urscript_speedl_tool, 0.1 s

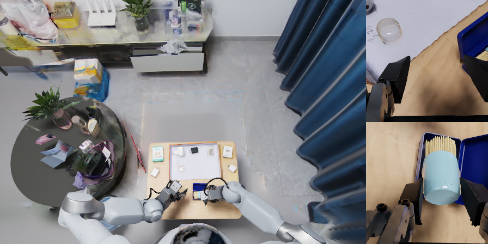R 88 1482 252, -40 91 12, -12 -19 98, 40. L -30 1448 296, 48 70 53, 77 -5 -63, 63. Camera 1535, -2 90 43, 100 2 0

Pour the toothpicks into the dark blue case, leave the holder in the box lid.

speedl(in_tool([0.016, 0.002, -0.009, -0.11, -0.42, -0.52]), a=5) # right
rq_move(255) # right
speedl(in_tool([-0.067, 0.109, -0.075, -0.38, 0.31, 0.44]), a=5) # left
rq_move(90) # left
